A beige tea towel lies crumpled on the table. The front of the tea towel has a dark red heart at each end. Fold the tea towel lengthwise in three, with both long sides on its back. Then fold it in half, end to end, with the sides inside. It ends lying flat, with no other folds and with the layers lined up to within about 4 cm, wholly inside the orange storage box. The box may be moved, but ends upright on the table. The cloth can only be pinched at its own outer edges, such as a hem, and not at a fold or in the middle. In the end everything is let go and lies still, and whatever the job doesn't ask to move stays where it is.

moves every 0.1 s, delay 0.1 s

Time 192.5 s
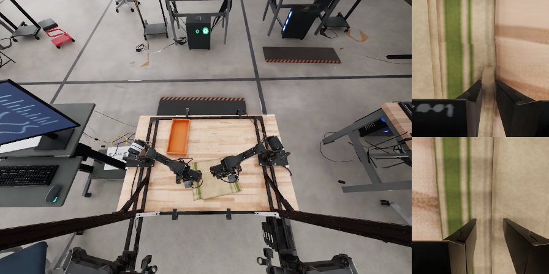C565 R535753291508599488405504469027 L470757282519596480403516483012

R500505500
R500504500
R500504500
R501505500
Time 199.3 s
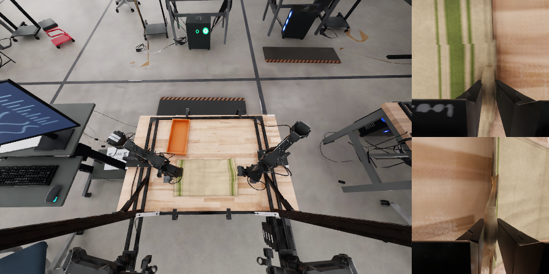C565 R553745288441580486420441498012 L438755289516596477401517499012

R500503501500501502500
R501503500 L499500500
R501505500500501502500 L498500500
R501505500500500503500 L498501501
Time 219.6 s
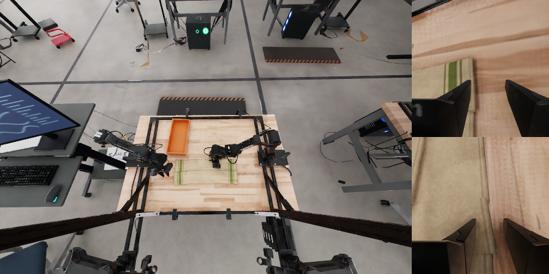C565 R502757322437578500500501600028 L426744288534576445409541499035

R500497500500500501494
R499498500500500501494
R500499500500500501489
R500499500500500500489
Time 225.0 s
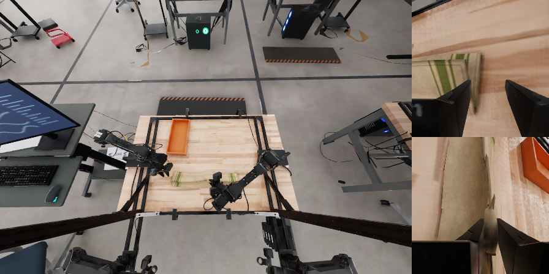C565 R502743279437563545497440580012 L426744288534576445409541499035

R500506499
R500506500
R500505500501500500500
R500505500
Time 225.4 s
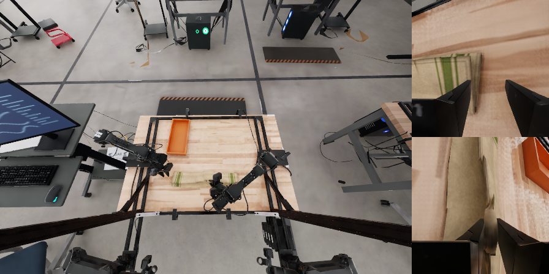C565 R502745279437563546497439579012 L426744288534576445409541499035

R500505500502500500500
R500503500
hold
hold
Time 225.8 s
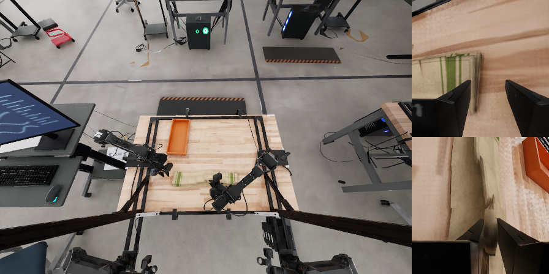C565 R502747279437562547497438578012 L426744288534576445409541499035

hold
hold
hold
hold
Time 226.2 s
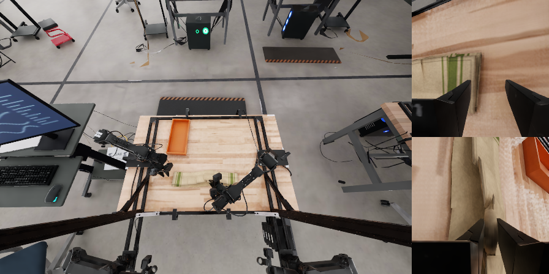C565 R502747279437562547497438578012 L426744288534576445409541499035

hold
hold
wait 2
R500501500500500500525 L501500499
R500500500500500501525 L503501499
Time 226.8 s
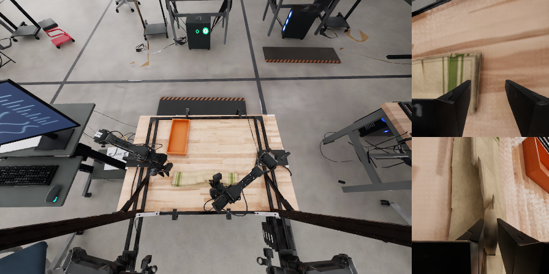C565 R502747279437562547497438578015 L426744288534576445409541499035

R500498499500500500517 L503500499
R500497498 L503500499500501499500
R500492496 L503500499
R500489493 L502501499
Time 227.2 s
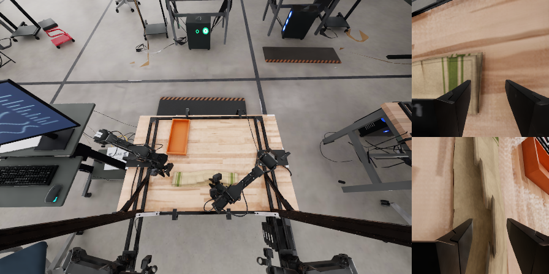C565 R502746278437562547497437578036 L427744288534576445409541500035

R500487492 L502501500
R500492495
R500491498499501501500 L501500500
R501488499
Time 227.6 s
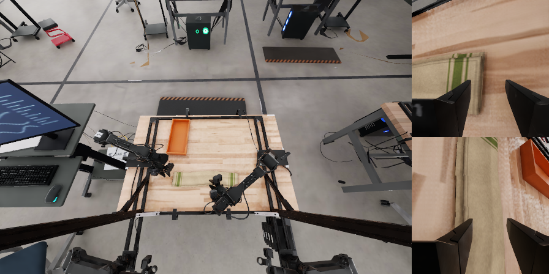C565 R502742276437562547497437578036 L428745288534576445409541500035

R501485498498501501500 L501499499
R501485498497500501500 L501500499500501500500
R500484498497500502500 L502500499
R500484498
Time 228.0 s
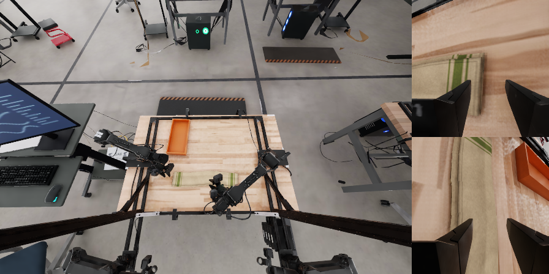C565 R502736276437562546499439580036 L428745287534576444409541500035

R501490498
R502492503497501501500
R502492508496502502500 L501500500
R502489510495502502500 L501500499
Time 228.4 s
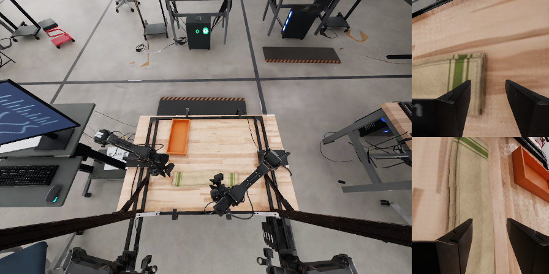C565 R502732276436562545500442582036 L429745287534576444409541501035

R502489510495501502500 L501501499
R502490509495501502500 L501501500
R502490509496501502500 L501500500
R503489509496501502500 L501501500500501500500
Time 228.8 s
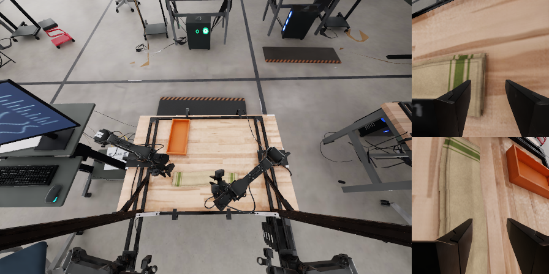C565 R503727281435563542504447585036 L429745287534576444409541501035

R502492507496501502500
R502493507496501502500 L501500500
R503492509496501502500 L502500500
R504491511496501503500 L502501500
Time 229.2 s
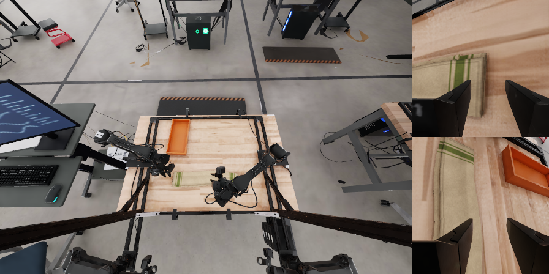C565 R504724283434564540506451587036 L429745287533576444409541502035

R504491511496501503500 L502501500
R504491510495501503500 L502501499
R504491510495501502500 L502500499500501500500
R504491510495501502500 L502500500
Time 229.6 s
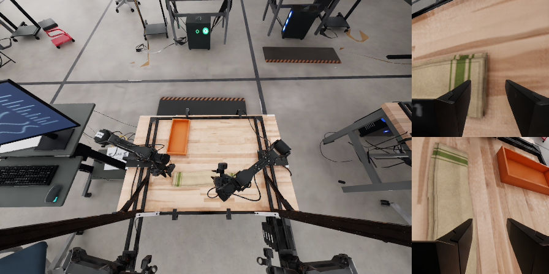C565 R506720288432563538509457590036 L430745287533576444409541502035

R503493509497501502500
R504493508497500503500 L501501500
R506493509496500503500 L502501499
R506492511495501503500 L502501499
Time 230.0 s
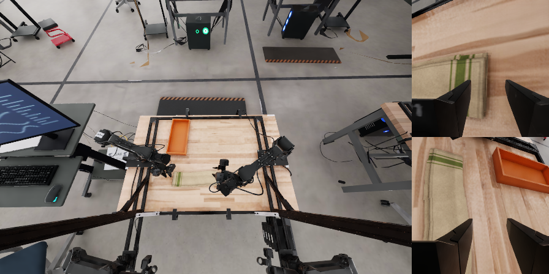C565 R508717292430563535512462592036 L431745287533576444409541502035

R506492511495501503500 L502500499500501499500
R506492510496501503500 L502501500
R506492510496501504500 L502501500
R506492510495501504500 L502501500
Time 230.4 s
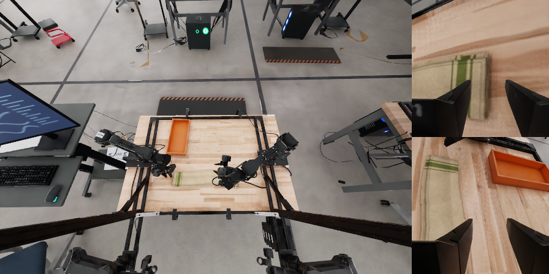C565 R510714296429562533515468593036 L431746287533576444409542502035

R504494508496500502500
R505495508497500502500 L502500500500501500500
R506494508497500504500 L502501500
R508494510496501504500 L502500499
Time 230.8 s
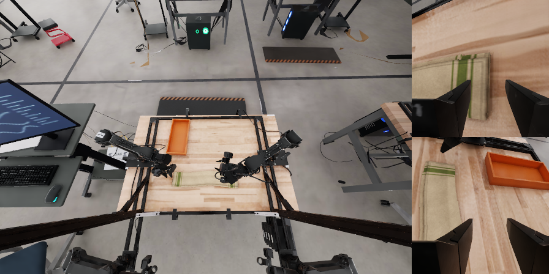C565 R512711300426560530517474595036 L432746287533576443409541503035

R508493510495501504500 L502500499
R508493510495501504500 L502501500
R507493511496500504500 L502501500500501500500
R507494510496500504500 L502501500
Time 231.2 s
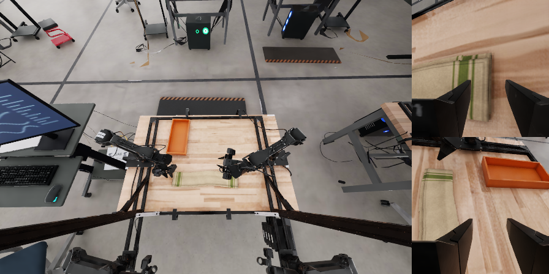C565 R515709304424558528519480596036 L432746286532576443409541503035

R508495510496501504500 L502500500
R509495510496501505500 L503500500
R510495510496500505500 L503500499
R509496510495500505500 L502501499
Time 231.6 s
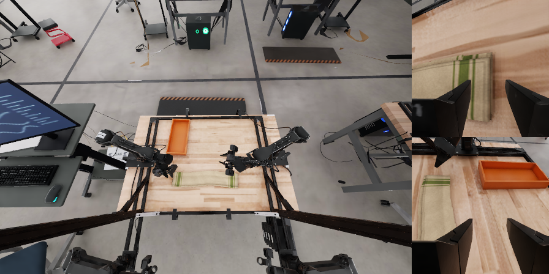C565 R519707308421555525521486597036 L433746286532576443409541504035

R509496510495501504500 L502501499
R509495510496501504500 L502501500500501500500
R508496507497500504500
R508498507497500504500 L502500500
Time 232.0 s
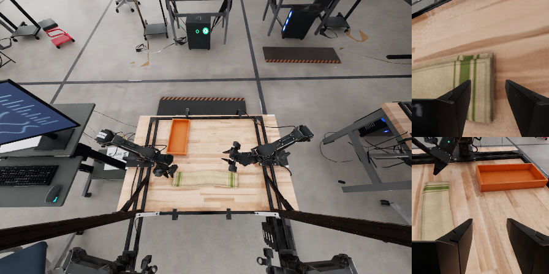C565 R523705313417551523523493597036 L434747286532576443409541504035

R509498508497500505500 L502500499
R510497509496500506500 L502501499
R511497509496500506500
R511498509496500506500 L502501500500501500500
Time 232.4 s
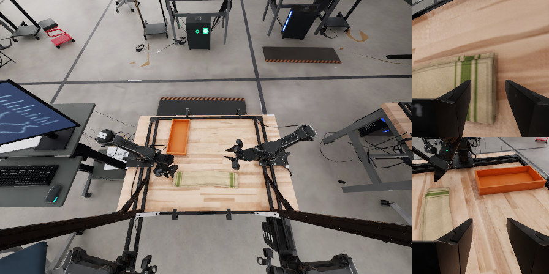C565 R527704316414546521523500597036 L434747286532576443409541505035

R510498509496500505500
R510498508497500506500
R511499508497500507500 L501500500
R512500508497500507500 L502500500
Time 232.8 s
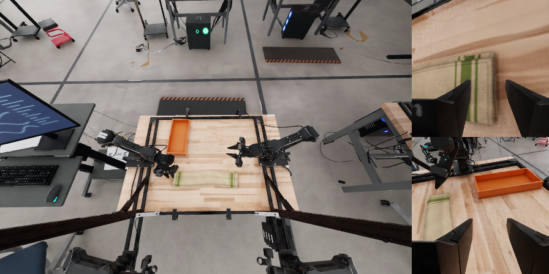C565 R530703320411541519524505597036 L434747286531576443409541505035

R512500508496500507500
R512500508496500507500 L501501500
R507500506498500504500
R507500505498500505500 L502500500
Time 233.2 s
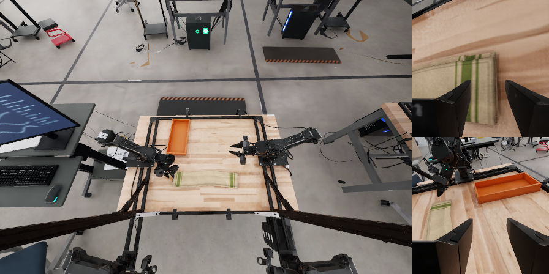C565 R535703323408534518523512597036 L435747286531576443409541505035

R509501506498500507500
R510503506498500507500 L501501499500501500500
R509502505498500507500 L501501499
R509502505498500506500 L502500500
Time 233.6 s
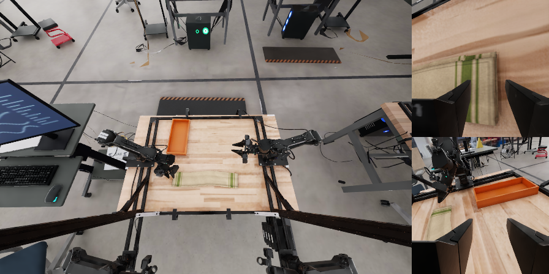C565 R539704326405525518522517596036 L435747286530576442409541506035

R507501504498500505500 L502499500
R506502503499500505500 L502500500
R506502503499500505500
R505502503499499505500
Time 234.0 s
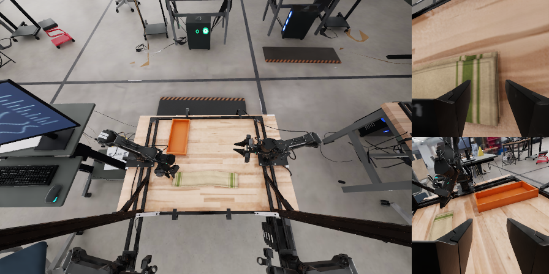C565 R541704327404520518521520596036 L436747286530576442409541506035

R505502503499500504500
R504502502499500504500 L501500500
R504502502499500504500 L502500500
R504502502499500504500
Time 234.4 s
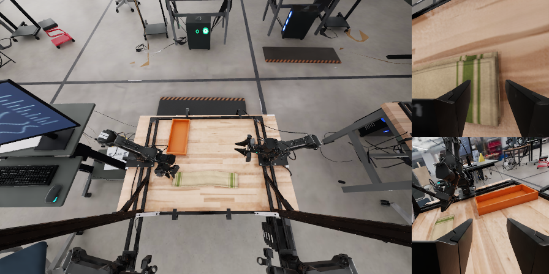C565 R543705328403514517520522595036 L436747286530576442409541506035

R504501502500499504500
R504501502500500504500 L500501499
R503501501499500503500
R503501501499500503500 L501501500
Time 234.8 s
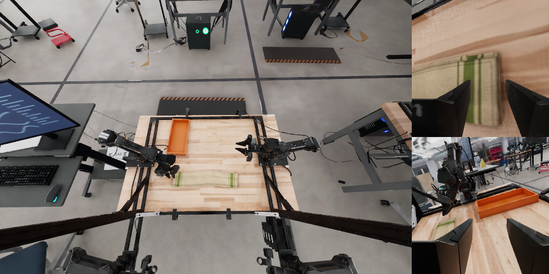C565 R545706329402509517518524595036 L436747285530576442409541506035

R503502502500500504500
R503503502500500504500 L501501500500501500500
R504502502500500504500 L501500499
R504501501499499504500 L502500499
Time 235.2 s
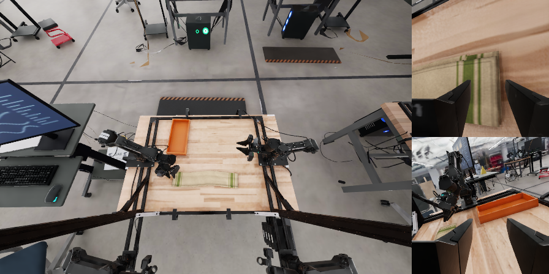C565 R547705330402502518517526595036 L436748285530576442409541507035

R502502500
hold
hold
hold
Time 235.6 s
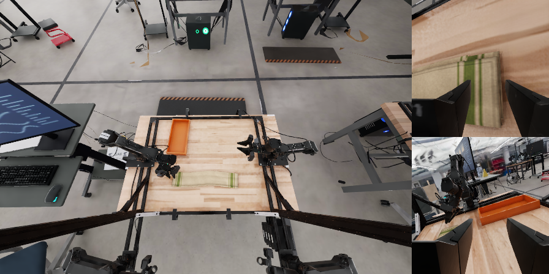C565 R547706330401500516516526595036 L437748285530576442409541507035

hold
L500502499501500499495
L500504498501499500495
L500504498
L500504499500499500495
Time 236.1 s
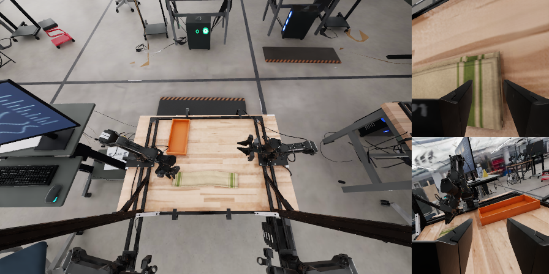C565 R547706330401500516516527595036 L437749285530576443409542507032

L500505499
L500506499
L500505500
L500504500
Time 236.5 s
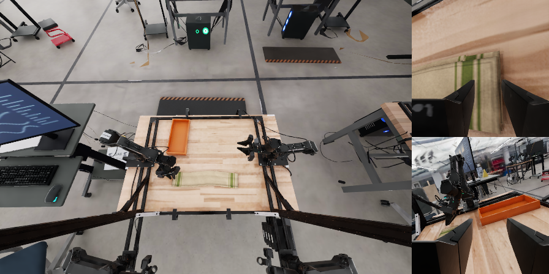C565 R547706330401500516516527595036 L437751284531576443409542506027

L500505500
L500505500
L499505501
L500505500
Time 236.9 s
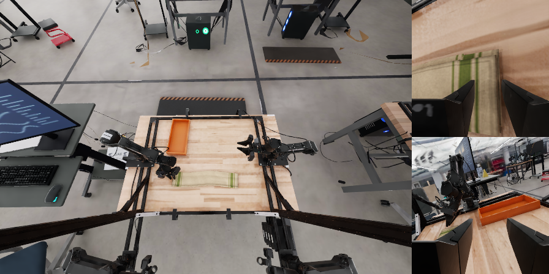C565 R547706330401500516516527595036 L437752284531576443409542506027

L500505500
L500506500
L500505500
L499505500
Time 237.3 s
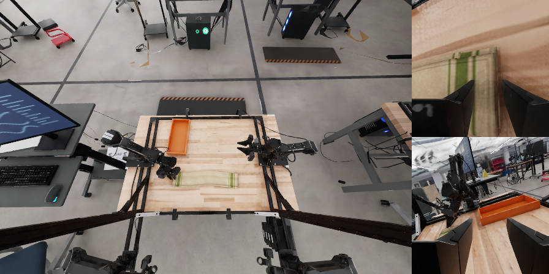C565 R547706330401500516516527595036 L437754284531576443409542506027

L500505501
L499506501
L500504500
L500504500
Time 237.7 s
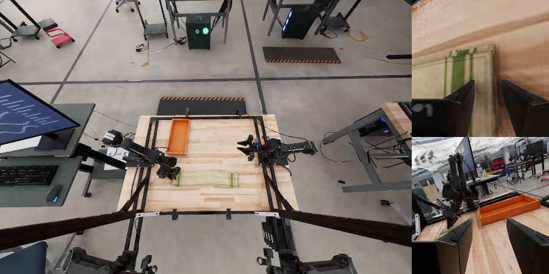C565 R547706330401500516516527595036 L437756284531576443409542506027

L500505500
L499506500
L500500500
L500500500500500500500
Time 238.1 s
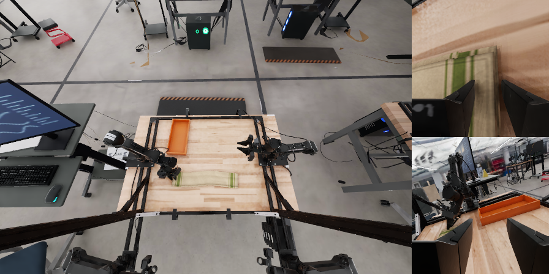C565 R547706330401500516516527595036 L438756284532575441410543506027

hold
hold
L499502501
hold
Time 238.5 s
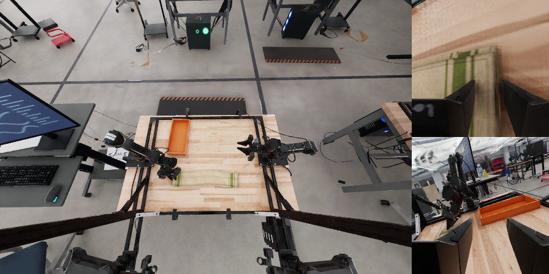C565 R547706330401500516516527595036 L438756284532575442410543506026

L499501501500500500491
L499501500500500500491
L500501500500500500484
L500501500500500500485
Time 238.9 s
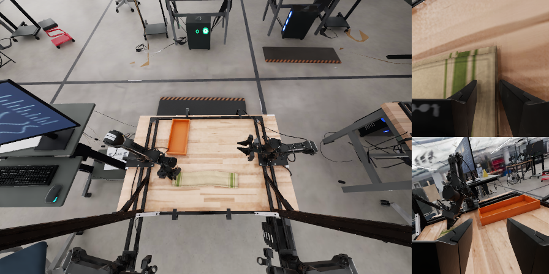C565 R547706330401500516516527595036 L437756284531575441410543506021

L500500500500500500486
L500500500500500500491
L500500500500500500491
L500500500500500500491
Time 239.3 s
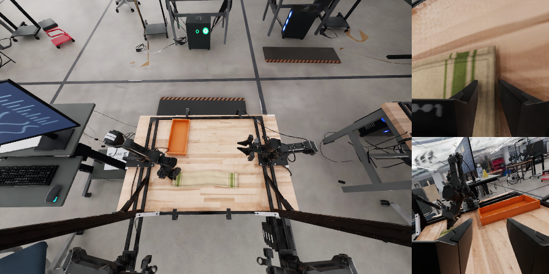C565 R547706330401500516516527595036 L437756283531575441410543506020

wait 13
L501495500
L501490500
L501480500501500500487
L502471500500500500489
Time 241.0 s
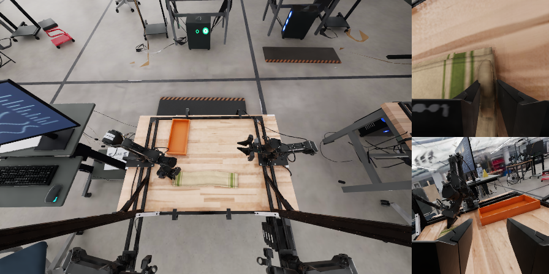C565 R547706330401500516516527595036 L437754284531575442410542506015

L504467500500500499489
L504468499500500499494
L502480499500500500494
L501493500499500500494
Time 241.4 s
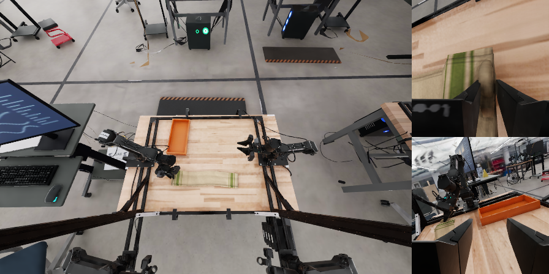C565 R547706330401500516516527595036 L438742284531576443409542507015

hold
hold
hold
hold
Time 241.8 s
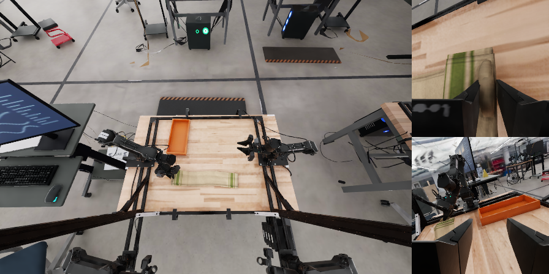C565 R547706330401500516516527595036 L438742284531575442409542506015

hold
hold
hold
hold
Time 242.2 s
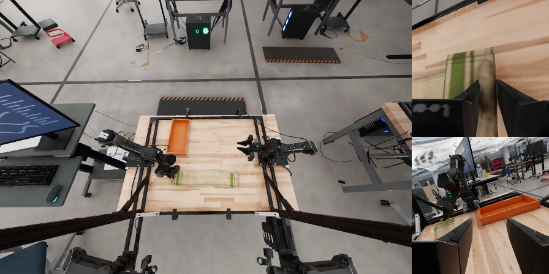C565 R547706330401500516516527595036 L438742284531575442409542506015

hold
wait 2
L504496500501499499490
L507492500501499498490
L516483503501497495490
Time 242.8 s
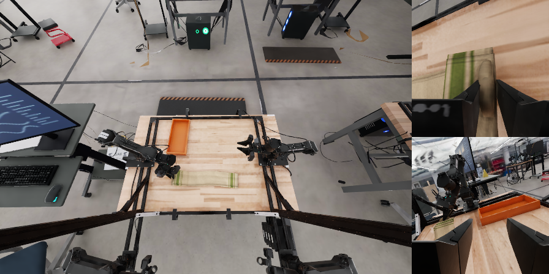C565 R547706330401500516516527595036 L439741284532575442410543506015

L522477504502496494490
L530467507503495492490
L535461509503494490490
L537458513503492489490
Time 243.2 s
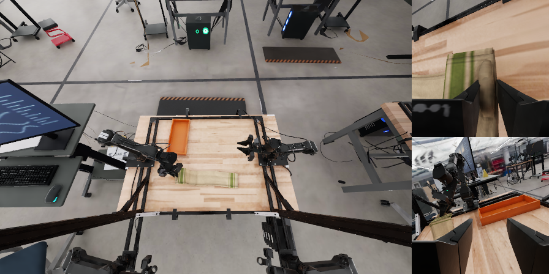C565 R547706330401500516516527595036 L451729286544573448415552502015

L536457515504491489490
L534455519504490490490
L533454522504490490490
L530454525503489490490
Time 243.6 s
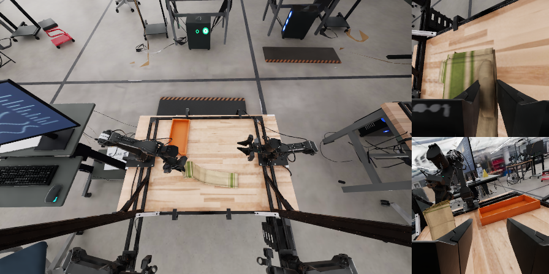C565 R547706330401500516516527595036 L463713292558569457422563495014

L527455527503489490490
L524455532504488491490
L522455534504487491490
L518455537504487491490
